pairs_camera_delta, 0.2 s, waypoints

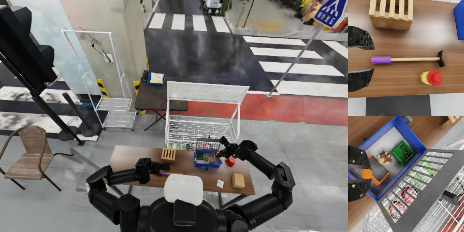R 372 328 1221, -29 35 89, 74 -51 44, 17. L -103 452 1161, 23 48 85, -4 88 -48, 34. Camera 1303, 3 -64 -77

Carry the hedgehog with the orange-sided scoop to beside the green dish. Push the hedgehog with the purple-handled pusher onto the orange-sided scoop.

R: position x=-1 y=+0 z=-1 rotation rx=+0.1 ry=+1.6 rz=-1.3 grip=-17 | L: position x=+1 y=-12 z=-8 rotation rx=+0.6 ry=+0.3 rz=+0.0 grip=+1
